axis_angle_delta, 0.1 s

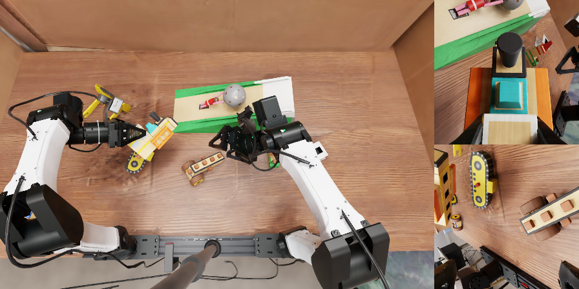R 267 -46 187, 6 74 -67, -15 -66 -74, 71. L 318 185 201, 21 -87 -45, -48 -49 72, 31. Camera 53 -33 850, 33 0 -95, -1 -100 0

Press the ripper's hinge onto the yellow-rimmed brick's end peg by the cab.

right position: 0.2 -3.2 -0.4; rotation: -0.55 -0.83 -0.13 14.9; gripper: 7.2
left position: 0.4 0.6 -0.8; rotation: 0.78 0.62 0.00 1.3; gripper: 0.0
